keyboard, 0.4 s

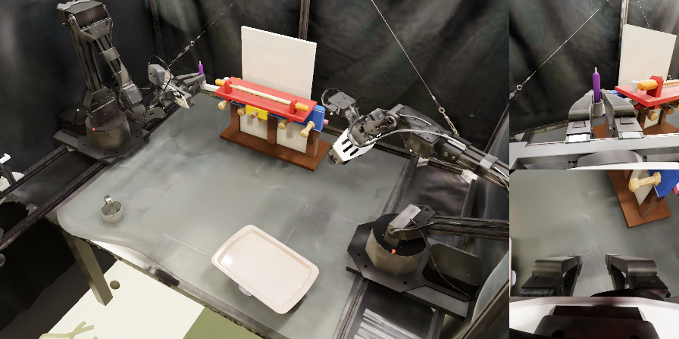R 197 641 746, -39 82 42, 71 -2 70, 29. L -166 623 1101, 73 -27 63, 64 -7 -76, 11. Camera 855, 0 68 74, 100 0 0

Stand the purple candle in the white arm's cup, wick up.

L> f3 x11
